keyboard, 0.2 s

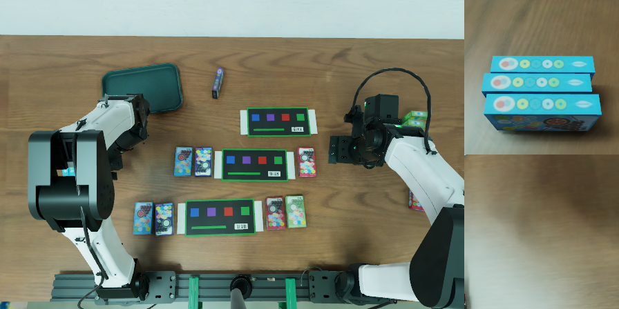R 309 731 259, 2 97 24, 100 -1 -8, 81. L -360 720 234, -80 56 -21, -26 1 97, 89. Camera 799, 1 94 33, 100 -1 0

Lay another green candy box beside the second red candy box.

R> d28 r2 i7 e1 l1
